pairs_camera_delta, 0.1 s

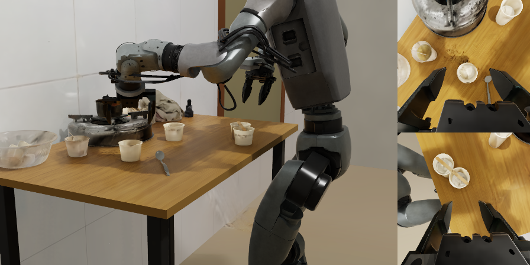R 150 -89 1442, -33 94 -12, -69 -16 70, 49. L -158 -28 1195, -8 71 70, 99 -1 12, 82. Camera 334, 0 -97 -23

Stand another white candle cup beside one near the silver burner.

R: position x=-1 y=-20 z=+34 rotation rx=-2.2 ry=+12.3 rz=+6.3 grip=+1 | L: position x=-4 y=+22 z=+6 rotation rx=-6.4 ry=+4.1 rz=-1.3
